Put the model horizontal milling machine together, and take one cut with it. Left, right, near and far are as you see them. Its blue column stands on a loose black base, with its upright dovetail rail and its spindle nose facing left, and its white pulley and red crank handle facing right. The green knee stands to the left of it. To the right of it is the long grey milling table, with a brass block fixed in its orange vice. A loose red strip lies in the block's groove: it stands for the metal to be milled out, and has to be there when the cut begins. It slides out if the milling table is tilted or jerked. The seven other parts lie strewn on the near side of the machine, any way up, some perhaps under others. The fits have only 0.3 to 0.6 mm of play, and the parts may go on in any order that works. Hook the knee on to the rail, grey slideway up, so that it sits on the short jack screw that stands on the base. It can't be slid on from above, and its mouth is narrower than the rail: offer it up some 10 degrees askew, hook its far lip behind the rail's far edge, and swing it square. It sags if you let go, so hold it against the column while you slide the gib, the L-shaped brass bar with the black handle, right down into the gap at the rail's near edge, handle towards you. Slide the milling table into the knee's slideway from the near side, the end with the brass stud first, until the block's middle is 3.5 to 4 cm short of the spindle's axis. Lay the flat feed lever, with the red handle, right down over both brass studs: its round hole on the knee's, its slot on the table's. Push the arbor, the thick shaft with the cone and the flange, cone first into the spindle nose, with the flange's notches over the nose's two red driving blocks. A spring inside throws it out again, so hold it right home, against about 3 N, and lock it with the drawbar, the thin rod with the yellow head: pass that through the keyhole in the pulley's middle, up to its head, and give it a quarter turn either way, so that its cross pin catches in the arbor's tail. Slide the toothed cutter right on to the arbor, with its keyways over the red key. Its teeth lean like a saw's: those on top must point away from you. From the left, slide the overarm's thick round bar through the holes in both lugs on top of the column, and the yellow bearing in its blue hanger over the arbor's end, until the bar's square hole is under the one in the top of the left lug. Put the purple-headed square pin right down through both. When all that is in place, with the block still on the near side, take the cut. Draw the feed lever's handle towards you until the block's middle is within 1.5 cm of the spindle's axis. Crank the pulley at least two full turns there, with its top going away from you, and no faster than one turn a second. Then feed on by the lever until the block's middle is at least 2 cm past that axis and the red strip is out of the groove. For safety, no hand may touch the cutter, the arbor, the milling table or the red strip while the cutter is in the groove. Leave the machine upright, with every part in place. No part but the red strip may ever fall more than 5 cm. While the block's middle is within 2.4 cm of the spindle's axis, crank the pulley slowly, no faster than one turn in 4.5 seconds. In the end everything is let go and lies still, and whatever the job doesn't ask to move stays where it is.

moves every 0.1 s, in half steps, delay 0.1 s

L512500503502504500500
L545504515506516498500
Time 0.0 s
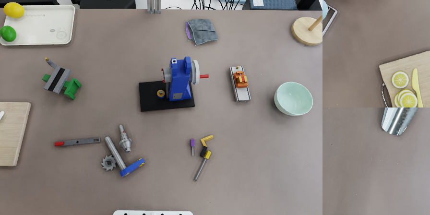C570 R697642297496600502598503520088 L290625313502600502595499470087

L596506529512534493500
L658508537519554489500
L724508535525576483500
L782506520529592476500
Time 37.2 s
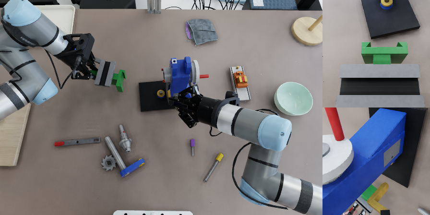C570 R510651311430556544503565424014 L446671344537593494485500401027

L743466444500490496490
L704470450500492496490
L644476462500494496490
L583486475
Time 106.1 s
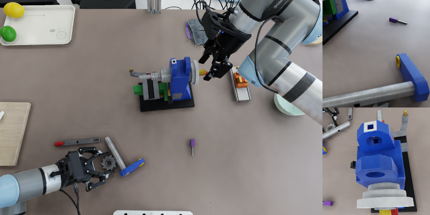C570 R536648336460589476490522597073 L460688266571564528537500407059

L498500500500500500460
L500500500500500500460
L500500500500500500460
hold
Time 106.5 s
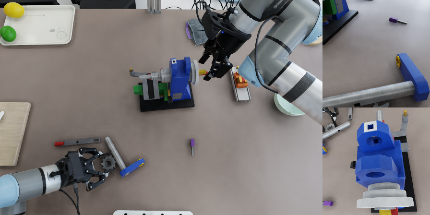C570 R536648336460589476490522597073 L459688266571564528537500407056

L496496500
L488492501
L484488501
L488488501
L492492500
L496494500
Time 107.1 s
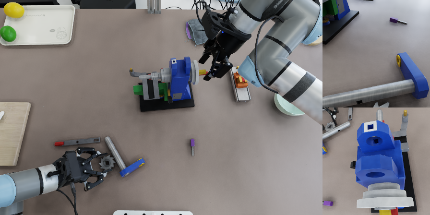C570 R536648336460589476490522597073 L458687266571564528537500407056

hold
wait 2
L500484500
L500458500
L500444500
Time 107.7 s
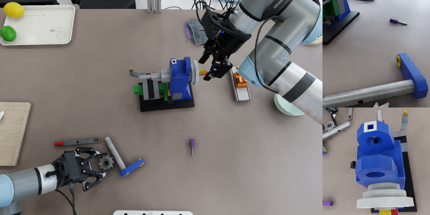C570 R536648336460589476490522597073 L458686266571564528537500407056

L500450500
L500464500
L500480500
L500490500
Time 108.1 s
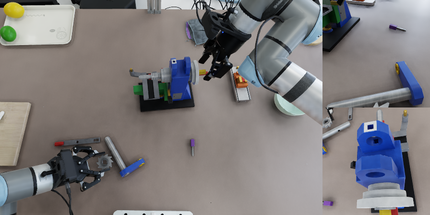C570 R536648336460589476490522597073 L458680266571564528537500407056

hold
hold
hold
L500504500
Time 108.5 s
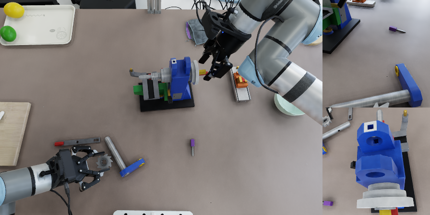C570 R536648336460589476490522597073 L457679266571564528537500407056

L500504500
L500504500
hold
hold
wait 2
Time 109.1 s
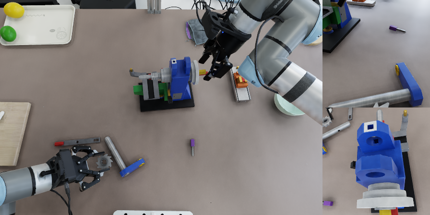C570 R536648336460589476490522597073 L457679266571564528537500407056

hold
L498498500502500504490
L490496503509504512490
L476492505517508523490
L460486508526514539490
L443476511535520552490
L425464514542526564490
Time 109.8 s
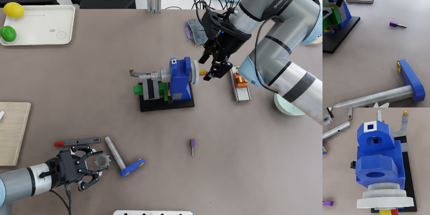C570 R536648336460589476490522597073 L455678267567568531534509406056

L409452515546532574490
L395440516547538582490
L387428516545540584490
L387422514541542584490
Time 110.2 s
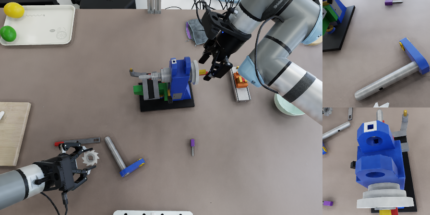C570 R536648336460589476490522597073 L445673269549579537516534407056

L393420512534540576490
L406426509528536567490
L428440506521528551490
L452460505514518533490
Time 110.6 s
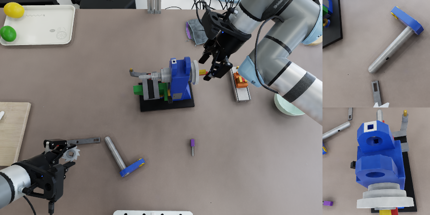C570 R536648336460589476490522597073 L433664271529585544488548413056

L470476502507510520490
L484488501503506510490
L492494500
L496498500
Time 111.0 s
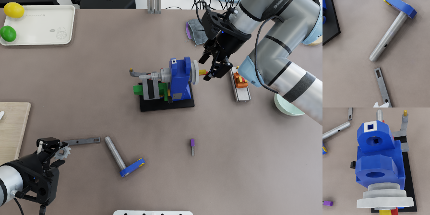C570 R536648336460589476490522597073 L428660271523586546477550417056

hold
hold
L498506504502502504490
L503524516505508516490
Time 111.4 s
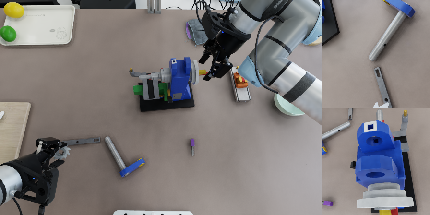C570 R536648336460589476490522597073 L428660271522586545476550417056

L508550534510518531490
L515576555515528551490
L522594577518538569490
L529600594519546585490
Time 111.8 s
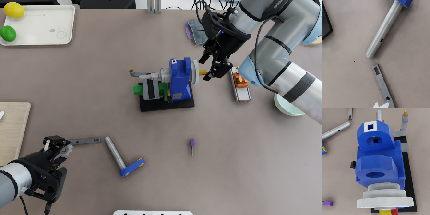C570 R536648336460589476490522597073 L429665275515587547465549420056

L538594606515552597490
L544580612512554603490
L548558609506554604490
L548536601501550596490
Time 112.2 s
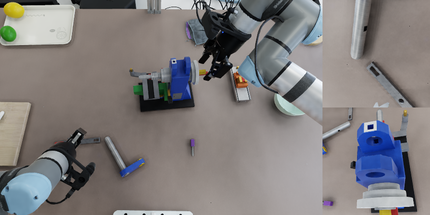C570 R536648336460589476490522597073 L432677286492585552434535434056

L545518588497542582490
L536506566496530562490
L525500545496520540490
L515500525497512524490
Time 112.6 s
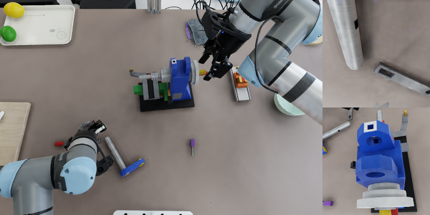C570 R536648336460589476490522597073 L437680297473579555415507448055

L509500514499506512490
L506500508500502506490
L504500504
L504500502
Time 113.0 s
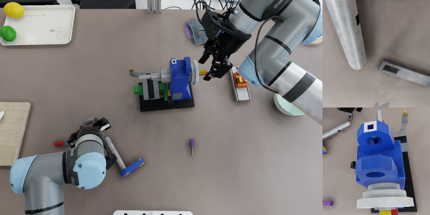C570 R536648336460589476490522597073 L438680299469577556413500451055

hold
hold
hold
hold
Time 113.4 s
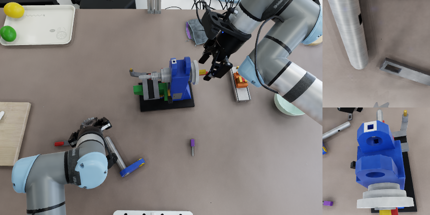C570 R536648336460589476490522597073 L439680300468577556413500451055

hold
L500512498
L500532500
L500542500
L500536500
L502526500
L502514500
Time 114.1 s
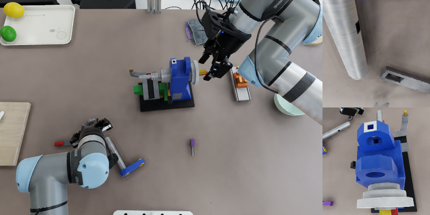C570 R536648336460589476490522597073 L439684300468577556413500451055

L502508500
hold
hold
hold
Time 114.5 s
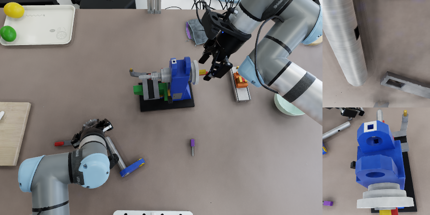C570 R536648336460589476490522597073 L439685300469577556413500451055

L500500500500500500514
L500498500500500500510
L500498500500500500510
L500498500500500500510
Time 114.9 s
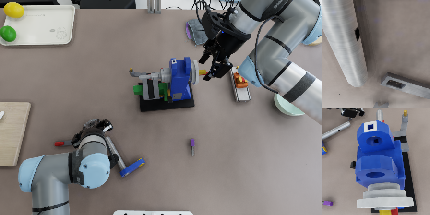C570 R536648336460589476490522597073 L439685300469577556413500451055

L500498500500500500510
hold
hold
hold
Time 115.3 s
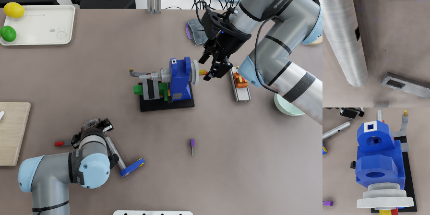C570 R536648336460589476490522597073 L439685300469577556413500451065

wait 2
L498496500500494498500
L496480502495476490500
L494460502491454478500
L492436502488432471500
L492424498488422467500
L494430496490430470500
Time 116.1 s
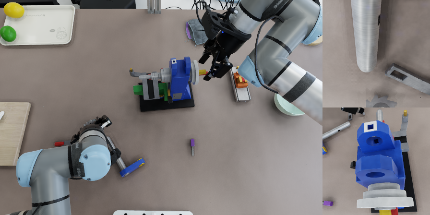C570 R536648336460589476490522597073 L438681300466581548422504438065

L496448496493450480500
L498466498495468488500
L498482500498482494500
L498490502500492496500
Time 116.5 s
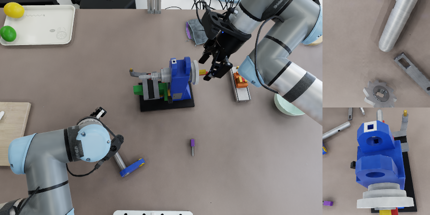C570 R536648336460589476490522597073 L438674299464586537439508421065

L500496502
L500498502
L500498502
L496502502500494498500
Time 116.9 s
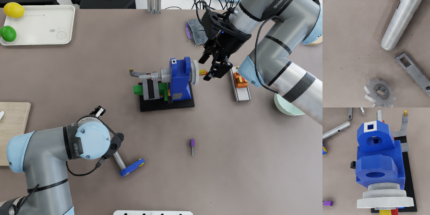C570 R536648336460589476490522597073 L438673299464586536441509419065

L492504502498482494500
L486510501493462488500
L482512499491440482500
L480514497489416479500
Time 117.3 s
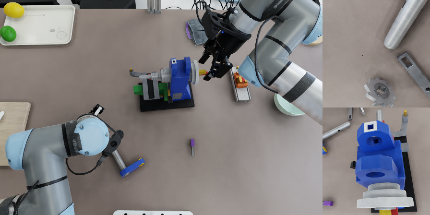C570 R536648336460589476490522597073 L437674299464587533448510415065

L480510495487398475500
L484504493487384475500
L490494493487376477500
L498486494487376481500
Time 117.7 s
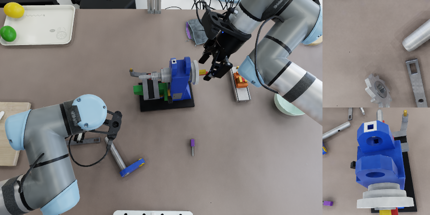C570 R536648336460589476490522597073 L434675299464592514485509401065

L504480496487384485500
L508478498487400489500
L508480500490424493500
L508486502492450494500
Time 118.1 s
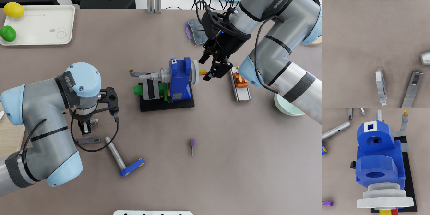C570 R536648336460589476490522597073 L434673298470595492534503406065

L504492502496472498500
L502496500498486498500
L502500500
hold
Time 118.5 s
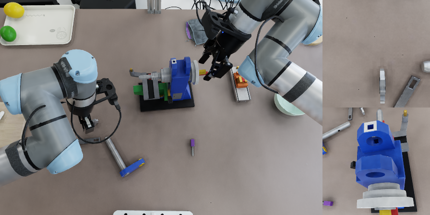C570 R536648336460589476490522597073 L435671298473595485548500412065

hold
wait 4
L508516506
L525544515500500502500
L535558518
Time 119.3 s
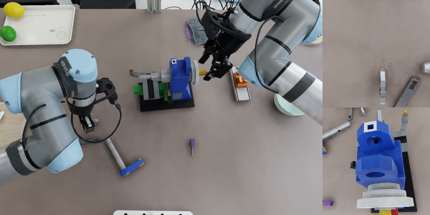C570 R536648336460589476490522597073 L435672299474595485549500413065

L531552514
L523538509
L514522503
L508512500
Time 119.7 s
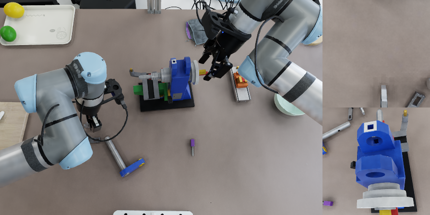C570 R536648336460589476490522597073 L439678301473595485549500413065

L504506498
hold
hold
L498496498
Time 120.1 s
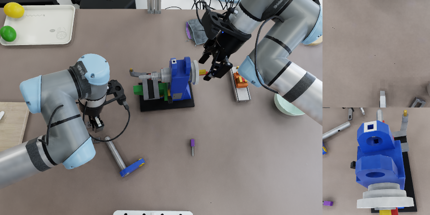C570 R536648336460589476490522597073 L440679301473595485549500413065

L498496498
L498496500
L496496500
L496498500
hold
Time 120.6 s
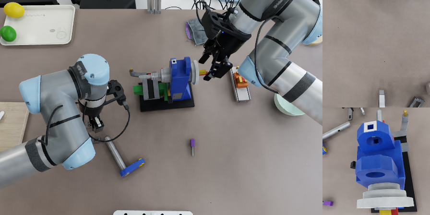C570 R536648336460589476490522597073 L440679301473595485549500413065

hold
hold
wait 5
L502500500500498500460
L502500500500498500460
